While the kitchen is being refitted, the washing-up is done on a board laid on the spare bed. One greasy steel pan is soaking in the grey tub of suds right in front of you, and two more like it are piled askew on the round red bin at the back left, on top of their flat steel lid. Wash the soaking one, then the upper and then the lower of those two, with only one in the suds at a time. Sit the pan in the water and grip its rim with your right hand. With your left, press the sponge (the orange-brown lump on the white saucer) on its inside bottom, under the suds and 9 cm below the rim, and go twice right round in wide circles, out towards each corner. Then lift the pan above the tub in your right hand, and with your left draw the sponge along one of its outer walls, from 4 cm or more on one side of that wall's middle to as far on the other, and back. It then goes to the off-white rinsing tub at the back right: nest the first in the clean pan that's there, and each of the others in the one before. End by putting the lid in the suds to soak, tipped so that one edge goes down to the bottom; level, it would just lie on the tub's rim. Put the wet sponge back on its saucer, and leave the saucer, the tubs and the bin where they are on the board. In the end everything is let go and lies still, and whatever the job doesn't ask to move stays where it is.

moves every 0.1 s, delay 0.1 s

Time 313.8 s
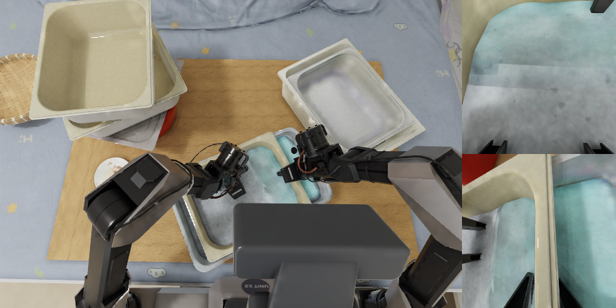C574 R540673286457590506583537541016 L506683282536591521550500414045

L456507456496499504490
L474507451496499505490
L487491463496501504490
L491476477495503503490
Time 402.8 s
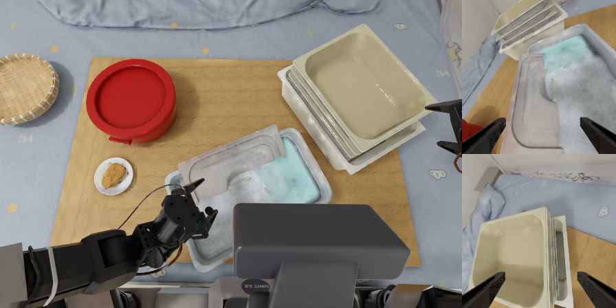C574 R611614301504586550548542423080 L489642264539575554539540417079

hold
hold
hold
hold
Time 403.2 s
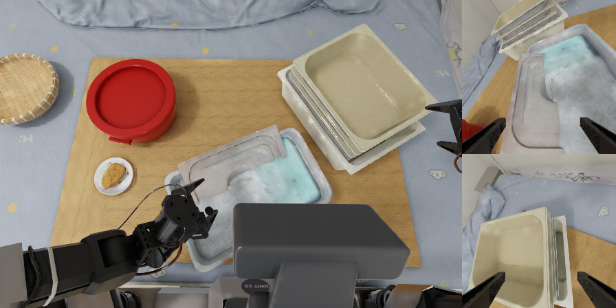C574 R611614301504586550548542423080 L489642264539575554539540417079

done
